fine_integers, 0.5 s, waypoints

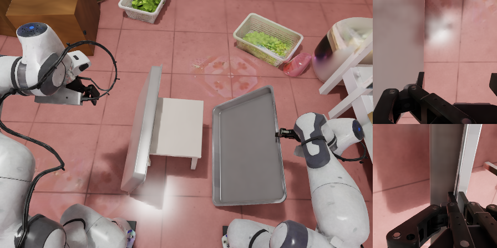R 440 -431 299, 31 36 -88, -1 92 38, 9. L 428 386 508, 0 0 -100, -1 100 0, 88. Camera -11 -3 1259, 45 0 -89, 5 -100 3
43976,-43125,29868,738,27806,5515,943,42803,38642,50760,90,-31394,-16,8809

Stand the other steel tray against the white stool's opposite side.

43964,-33867,35382,934,27508,4747,24,42795,38613,50747,90,-31395,-16,8826
